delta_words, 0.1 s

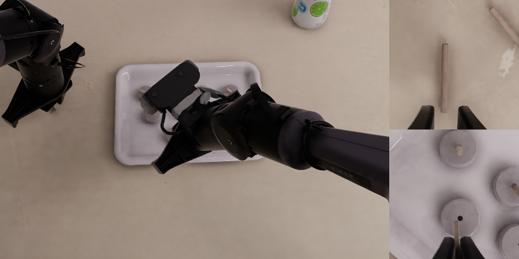R -2 633 288, -33 89 33, 71 0 70, 3. L -226 664 359, -14 99 7, 56 2 83, 16. Camera 696, 2 91 42, 100 -3 0

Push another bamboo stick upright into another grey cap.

R left 2 away 5 cw 1 close 3 L left 6 down 11 away 3 tipaway 0 open 1
